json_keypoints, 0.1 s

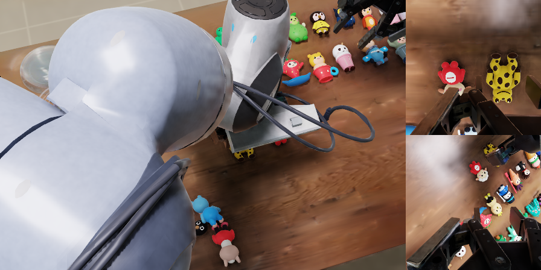R 441 -334 212, 2 46 -89, 59 71 38, 44. L 404 -155 35, 0 -1 -100, -2 100 -1, 57. Camera -20 44 864, 47 -14 -87, -28 -96 0
{"right": {"points": [438.5, -389.3, 318.6, 422.0, -357.0, 199.8, 459.7, -311.7, 224.0]}, "left": {"points": [403.4, -153.8, 155.4, 402.9, -116.2, 35.1, 404.6, -193.3, 35.7]}}

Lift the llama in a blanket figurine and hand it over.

{"right": {"points": [438.2, -389.3, 318.6, 421.8, -357.0, 199.9, 459.5, -311.8, 224.0]}, "left": {"points": [377.4, -134.9, 192.2, 370.6, -98.6, 72.5, 371.0, -170.6, 72.3]}}
